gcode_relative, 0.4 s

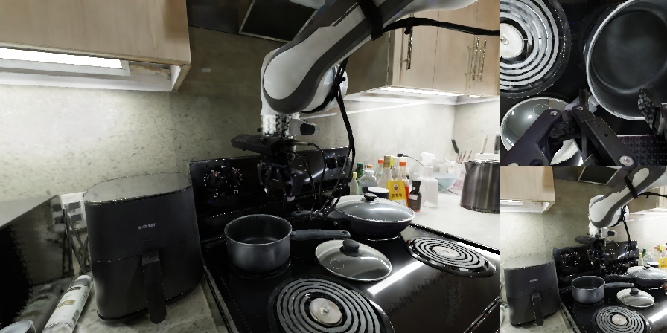R 622 72 193, 9 -2 -100, 99 5 9, 53. Camera 253 411 365, 81 -56 -15, -58 -82 -5

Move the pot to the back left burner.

G91 G1 X0.5 Y-0.3 Z-0.2 A-0.2 B-0.1 C-0.1 S52.7
